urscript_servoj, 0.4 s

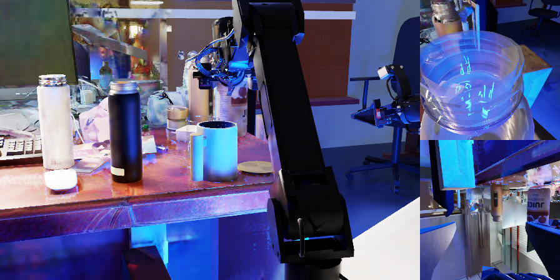R joints -3 3 1 -10 -3 1, 238 -305 99, 97 -1 -24, 1 100 3, 88. L joints -39 130 105 8 11 5, 498 -139 166, 60 -74 -31, -77 -63 1, 72. Camera -253 729 296, 67 -71 -23, -73 -69 0
servoj([-0.0558, 0.0468, 0.0093, -0.1701, -0.0496, 0.0164]) # right
rq_move(0) # right
servoj([-0.6725, 2.2686, 1.8257, 0.1316, 0.1933, 0.0833]) # left
rq_move(47) # left

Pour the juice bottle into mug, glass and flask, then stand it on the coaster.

servoj([-0.7462, 2.1172, 1.6016, 0.1870, -0.0053, -0.1818]) # left
rq_move(166) # left
